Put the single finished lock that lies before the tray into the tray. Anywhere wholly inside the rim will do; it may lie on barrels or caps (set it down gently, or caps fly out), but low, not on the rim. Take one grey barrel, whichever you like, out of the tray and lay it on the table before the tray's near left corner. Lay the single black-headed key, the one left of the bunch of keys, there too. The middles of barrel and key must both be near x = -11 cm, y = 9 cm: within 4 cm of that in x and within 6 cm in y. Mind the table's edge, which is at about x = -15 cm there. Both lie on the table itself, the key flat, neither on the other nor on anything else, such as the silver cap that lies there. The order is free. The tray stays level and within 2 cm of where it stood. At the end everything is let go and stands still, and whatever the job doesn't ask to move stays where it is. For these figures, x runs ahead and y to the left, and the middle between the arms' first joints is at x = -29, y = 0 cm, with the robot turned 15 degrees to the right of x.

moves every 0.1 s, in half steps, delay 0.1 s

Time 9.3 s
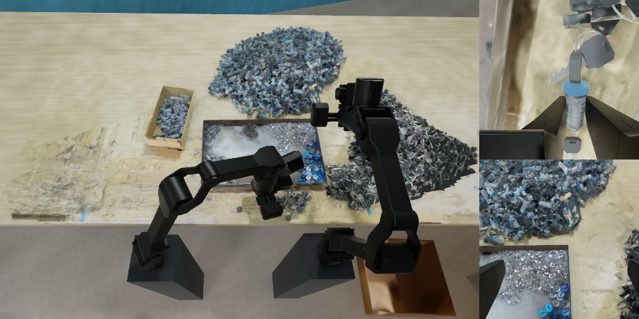C560 R573654381504562578600497497087 L523718335497600500529501404011

L500480500
L502490499
hold
hold
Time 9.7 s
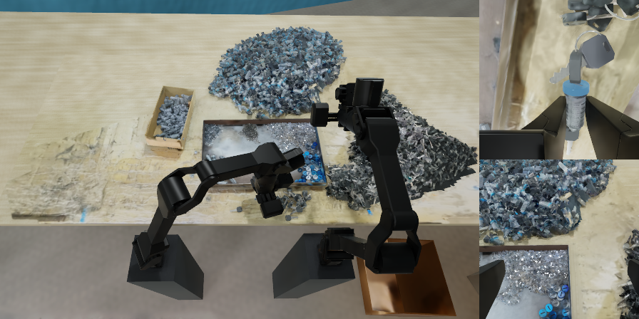C560 R573654381504562578600497497087 L523715335497600500529501404011

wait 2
L501498507
L500498523500508500490
L497500541498516501490
L495498558498524501490
L493498572500528500490
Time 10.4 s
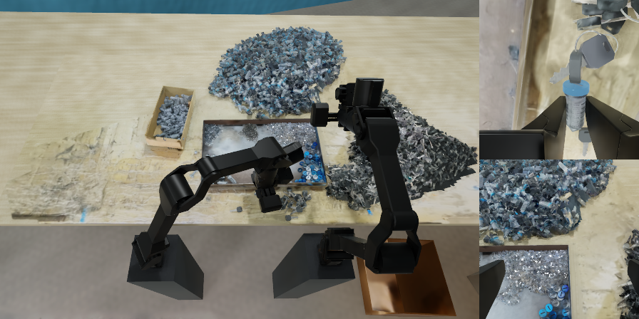C560 R573654381504562578600497497087 L523714340497600500522500402011

L488500581500532500490
L480502585500534500490
L474504584498532501490
L474504577498530501490
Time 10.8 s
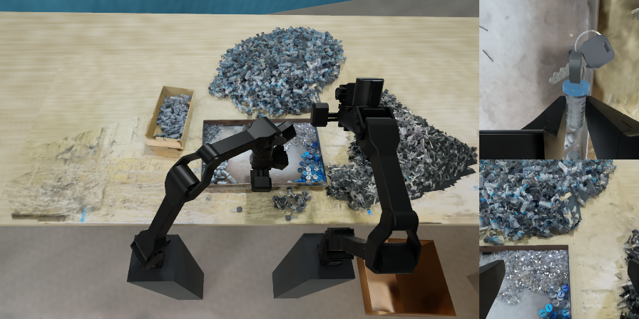C560 R573654381504562578600497497087 L520714356497600499500499400011

L474502564500526500490
L480502549500520500490
L488502530500512500490
L495502509
